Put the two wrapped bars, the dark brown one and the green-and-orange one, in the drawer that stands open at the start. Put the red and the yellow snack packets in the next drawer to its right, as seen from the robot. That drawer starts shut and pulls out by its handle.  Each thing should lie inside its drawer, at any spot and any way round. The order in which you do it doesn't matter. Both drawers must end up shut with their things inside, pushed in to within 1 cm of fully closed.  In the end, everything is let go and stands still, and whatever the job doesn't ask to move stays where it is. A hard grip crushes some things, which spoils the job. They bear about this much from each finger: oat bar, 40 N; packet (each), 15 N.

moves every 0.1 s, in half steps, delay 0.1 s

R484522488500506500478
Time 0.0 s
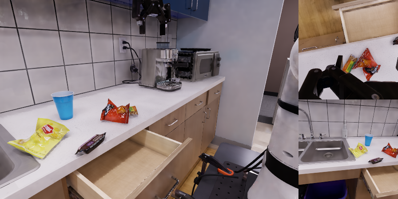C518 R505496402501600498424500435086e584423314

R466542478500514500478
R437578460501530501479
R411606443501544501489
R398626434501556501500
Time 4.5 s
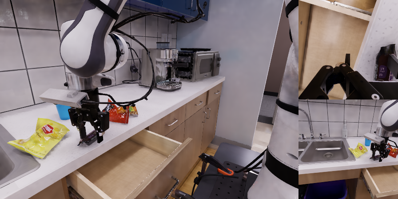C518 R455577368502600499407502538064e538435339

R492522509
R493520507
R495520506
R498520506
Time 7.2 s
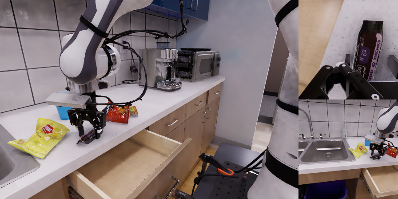C518 R447582384502600500403502526064e530443347

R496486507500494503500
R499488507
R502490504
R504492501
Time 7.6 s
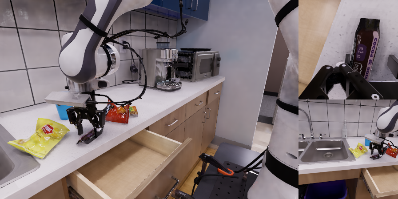C518 R446581385501600500403501523064e530443348

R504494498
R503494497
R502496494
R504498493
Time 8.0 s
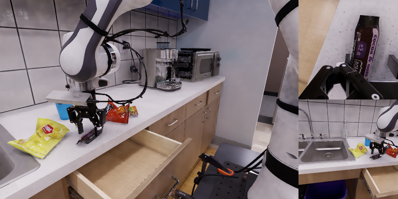C518 R446580386500600501403500523064e531443348

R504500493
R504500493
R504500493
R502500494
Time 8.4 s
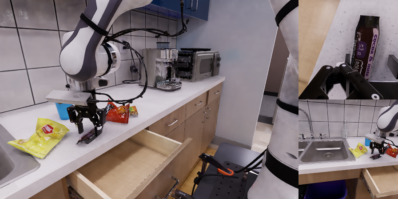C518 R447580386501600501403500523064e531442347

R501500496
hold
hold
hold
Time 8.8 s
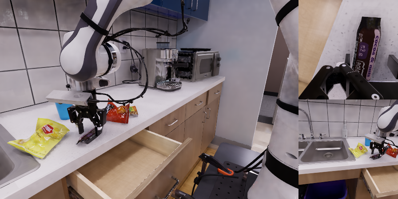C518 R447580385501600500403500523064e531442347

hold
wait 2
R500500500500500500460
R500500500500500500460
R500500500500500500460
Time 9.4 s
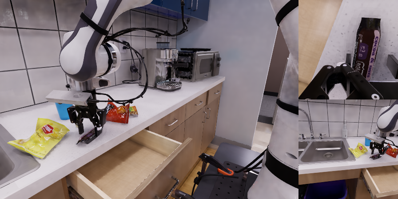C518 R447580385500600500403500523052e531442347

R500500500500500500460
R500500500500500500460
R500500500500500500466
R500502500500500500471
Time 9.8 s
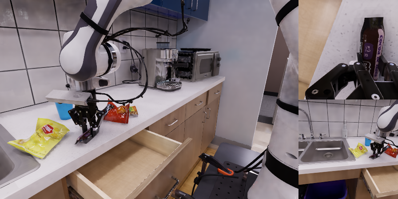C518 R447580385500600500403500523029e531442347

R500502500500500500471
R500502500500500500471
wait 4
R503472497
R507444495
R539418471500482500490
R577402446499464499490
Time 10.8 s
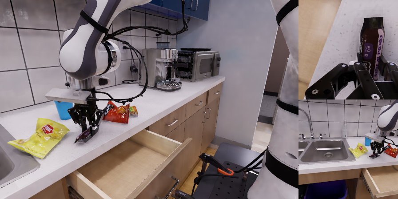C518 R446577385499600500402499522029e535439345

R619420416500440497490
R647444400500424497490
R658482394503416497490
R655512397503414500490
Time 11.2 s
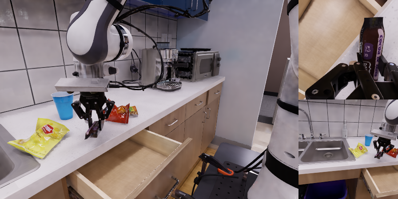C518 R462569372500600498401500487029e545431338

R621566423504438501490
R589608448503464503490
R549644474503484503490
R519668493501492501490
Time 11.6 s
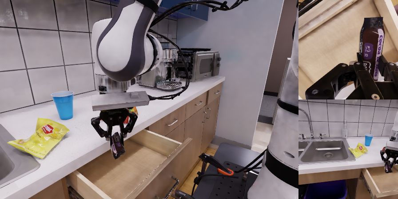C518 R479580361500600500407500463029e548430335

R499676504
R486676507
R479652508
R474628512
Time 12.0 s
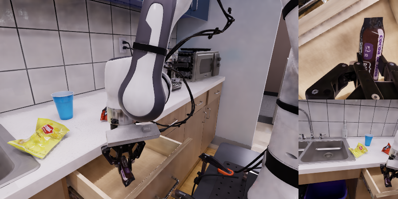C518 R482603360499600498408499461029e534439344

R472600513
R474580514
R477552514
R480532514
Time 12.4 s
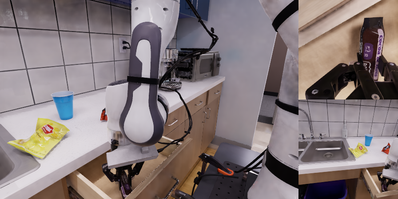C518 R481615359500600498408499461029e524449348

R481518515
R482510514
R485506511
R492506503
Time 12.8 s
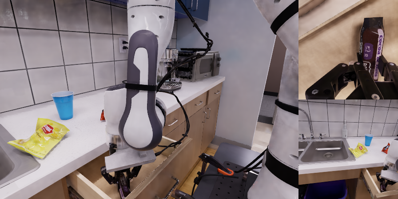C518 R479617361499600500408499461029e521451348

R497504500
hold
hold
hold
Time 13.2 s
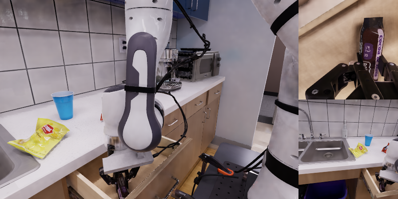C518 R479618361500600500408500462029e520452348

hold
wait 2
R503498500500500500522
R503496500500500500522
R503496500500500500522
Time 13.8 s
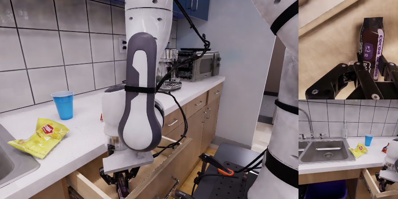C518 R479618361500600500408500462035e520452348

R503496500500500500516
R503496500500500500507
R503496500
R503496500
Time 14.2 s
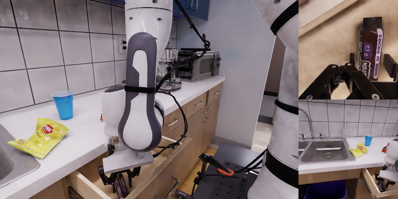C518 R479618361500600500408500462051e520452348

R503496500
R503496500
R503496500
R503496500
R503496500
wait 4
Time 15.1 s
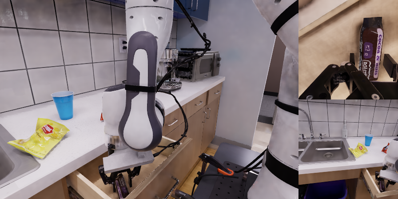C518 R479617361499600500408500462051e521451347

hold
R500474500
R500444500
R501406499
R501376496
R504344493499502504500
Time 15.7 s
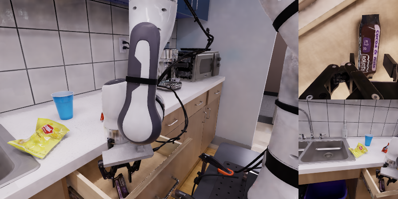C518 R478609362499600501407500463051e528445346

R508322491498504509500
R516314509497508513525
R523312528497510513525
R527344575497508513523
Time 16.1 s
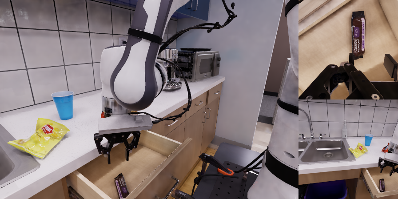C518 R477584364494600499406494468062e546432338

R525374610497508516514
R520418640494508516506
R512450655493508517500
R502472667490508518500
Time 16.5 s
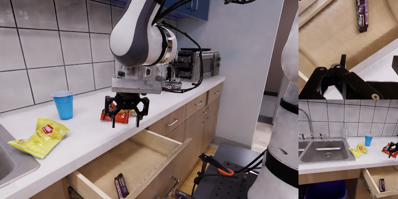C518 R483567383486599501404487474076e559425332

R491482673488508519500
R483490677487508521500
R476494679489510522500
R473498682489510522500
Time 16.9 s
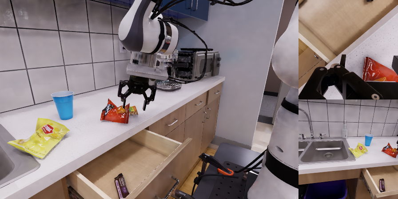C518 R487562409478598500404479481076e559427339

R473498684489508522500
R472500673488506519500
R470502663490504518500
R467506628492502515500
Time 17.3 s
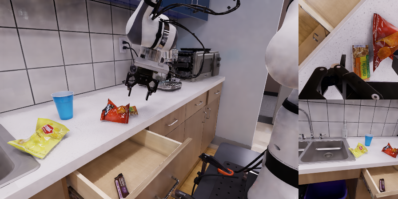C518 R488559434471596499405472487076e558431351

R464510599494500513500
R461512559494498510500
R462512533495498509500
R466512518495496509500
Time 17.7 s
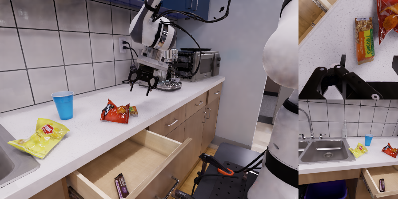C518 R488559445469595498406469489076e556435358

R469510510496496507500
R472510507496496507500
R473510506496498507500
R476510506498498506500
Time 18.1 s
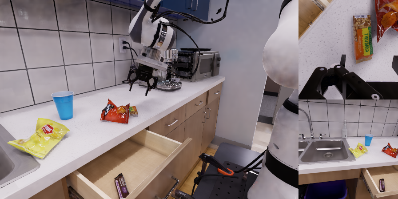C518 R486559446468595497406467488076e556436359

R482510505
R489506504
R494502500
hold
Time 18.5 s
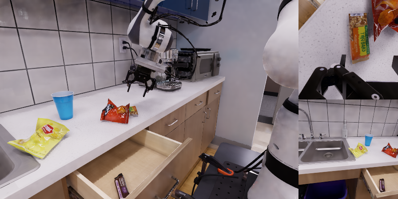C518 R484561447466594496407466488076e555438361

R501496499
R504496498
R504496498
R504496498
R504496498
R504496498
R504496498
R504498498
R503498497
R504498496
R504500496
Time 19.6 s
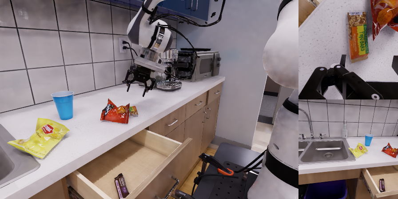C518 R484560447466594496407466488076e555438361

R504500496
R504502496
R504502496
R503502497
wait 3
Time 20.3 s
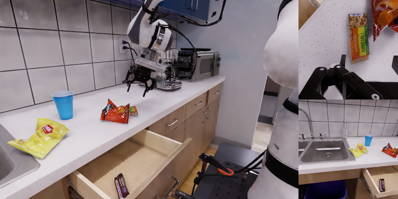C518 R484560446466594496407466488076e554438361

hold
R493512505498496490500
R488524508497492479500
R480540514496486459500
R469554523495484445500
R465568531495484445500
R464578538497486449500
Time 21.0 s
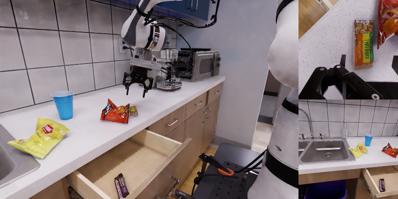C518 R483563444487599491403486480076e548441363

R474588538498492466500
R481592539500498479500
R491584535502500489500
R496572529502502491500
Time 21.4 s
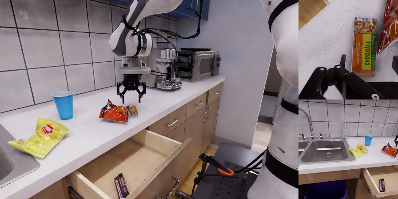C518 R480574445500599488403497476076e541449368

R493548526504502493500
R490530526505500497500
R489518525505500497500
R489514525505500497500
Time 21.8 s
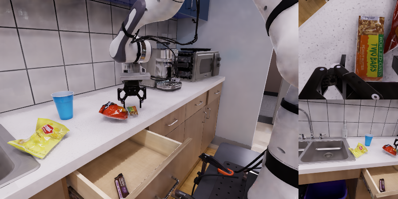C518 R480579445501599487403498476076e539452370

R490514523505500497500
R491516522505500497500
R491516519
R491514513
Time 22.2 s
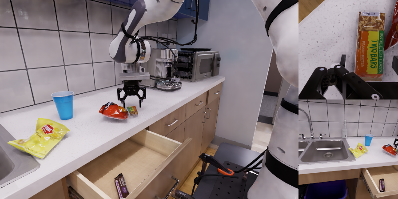C518 R480579447502599489403500476076e538454370

R493510507
R496504504
hold
R501494499
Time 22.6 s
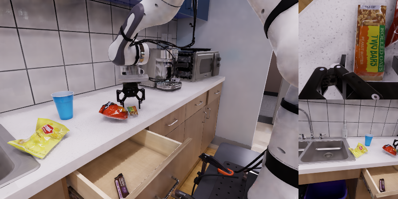C518 R479581449503599490403500476076e537455371

R503494497
R503496497
R502496494
R502496494
R502496494
R504496496
R502496494
R502496494
R502496494
R502498494
R502500494
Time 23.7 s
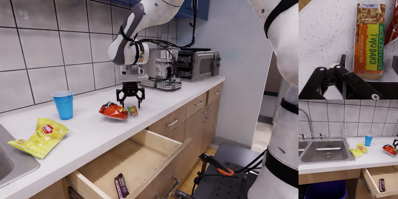C518 R479580449503599490403500476076e538455371

R504500496
hold
hold
hold
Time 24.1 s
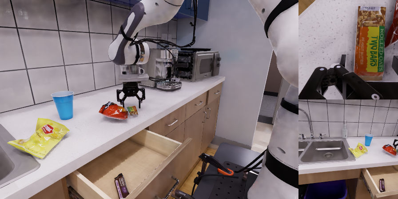C518 R479580448503599490403500476076e538455371

hold
hold
R499500501500500500460
R499500501500500500460
R497500500500500500460
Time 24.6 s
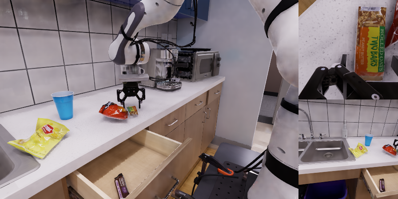C518 R479580448503599490403500476065e538455371

R499500501500500500460
R499500501500500500460
R499500501500500500460
R499502501500500500462
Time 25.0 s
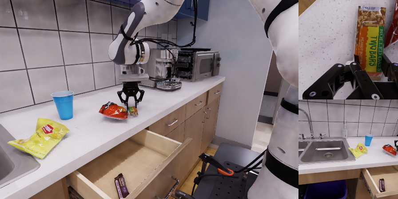C518 R479580448503599490403500476038e538454371

R499502501500500500462
R499502501500500500462
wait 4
R513474501
R527446500
R542420465500498500490
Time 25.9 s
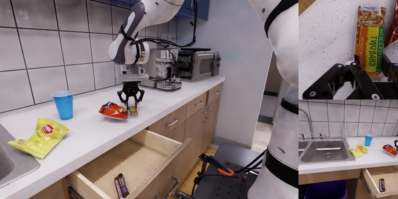C518 R479579449502599490403500477038e539452370

R555402426499494499490
R571420371499488499490
R583444331497484497490
R591468306499480499490
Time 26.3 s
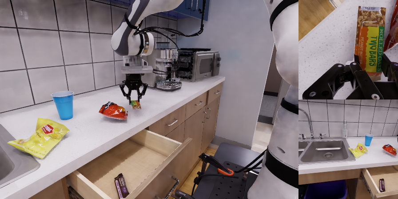C518 R484570441502599490403499476038e544445364

R594482297501478499490
R594496300503476500490
R594502306504478501490
R582548340503482503490
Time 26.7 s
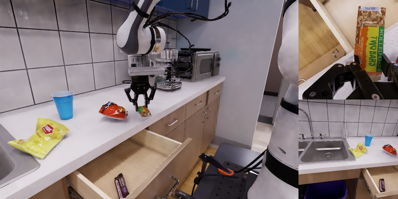C518 R496569411505599488406501467038e552432349

R569592374503486503490
R546638423503490503490
R527668460501494501490
R511678488
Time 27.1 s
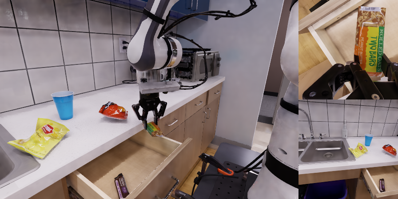C518 R504584395504599491407500463038e552432346

R501682501
R498658509
R492634515
R493604517
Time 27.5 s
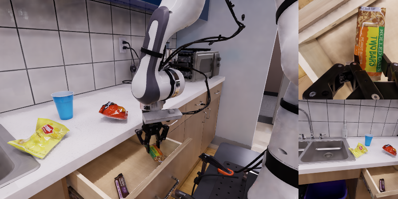C518 R506607393504599490407500464038e542442359

R491582519
R494552519
R494528519
R497514519
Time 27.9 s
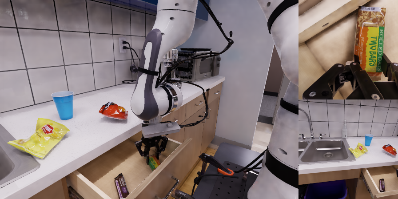C518 R505617393504599489407500464038e536450365

R498504517
R500502516
R501504514
R504504511
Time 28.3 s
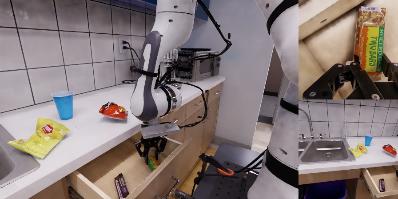C518 R504617394504599490407500463038e536451366

R503504508
R502504504
hold
hold
